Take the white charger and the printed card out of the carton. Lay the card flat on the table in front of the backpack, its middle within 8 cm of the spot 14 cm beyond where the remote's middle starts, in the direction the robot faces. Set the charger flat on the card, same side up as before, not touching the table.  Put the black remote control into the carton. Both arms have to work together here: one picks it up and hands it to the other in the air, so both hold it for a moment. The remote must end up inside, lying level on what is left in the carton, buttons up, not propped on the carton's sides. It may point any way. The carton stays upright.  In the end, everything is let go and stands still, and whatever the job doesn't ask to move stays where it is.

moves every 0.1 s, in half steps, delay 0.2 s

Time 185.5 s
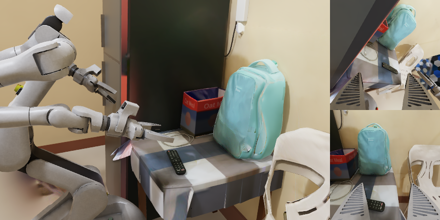C520 R506610486586534538540501409119e349562441 L438601576584550479520436426119e299544551

L555538482512510498500e527590539
L567540480514512497500e537600546
L575538481519512497500e549604548
L583532482521512496500e560602549
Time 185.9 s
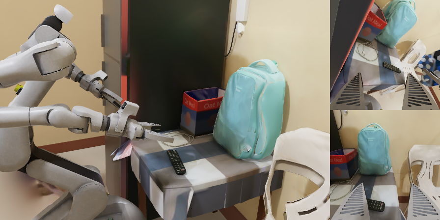C520 R506610486586534538540501409119e349562441 L447610573583551478516441421119e303559557

L589524483526512495500e572600551
L592516486528512494500e580594553
L593504489532512491500e588586554
L592496493534510492500e593574552
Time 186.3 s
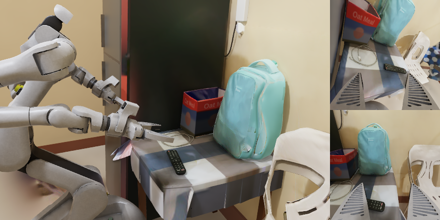C520 R506610486586534538540501409119e349562441 L461617569582553479509452413119e313577566

L588488497535508493500e595566552
L583478504536506491500e594554550
L574470505534504490500e588542543
L562468508532504491500e582532538
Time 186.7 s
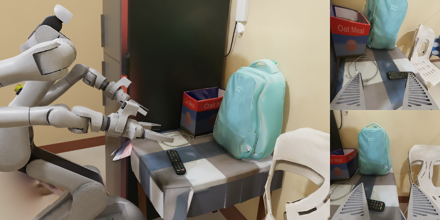C520 R506610486586534538540501409119e349562441 L482617566584553487500477403119e333594577

L552468511527502492500e571522534
L542470509523500492500e558516526
L529476508518500494500e544510520
L517486507510500498500e529506514
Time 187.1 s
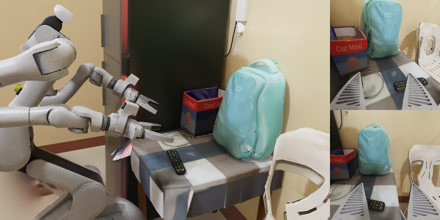C520 R506610486586534538540501409119e349562441 L494611567587549497498497400119e348600583

L507496505e515502506
hold
L499504502
L499504502
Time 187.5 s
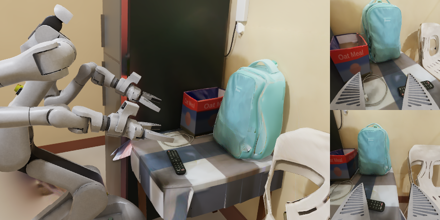C520 R506610486586534538540501409119e349562441 L497608568588547500498503400119e353601586

L499504502
L499504502
hold
L511500511500496500500e509504499
L539494542498486495500e530512495
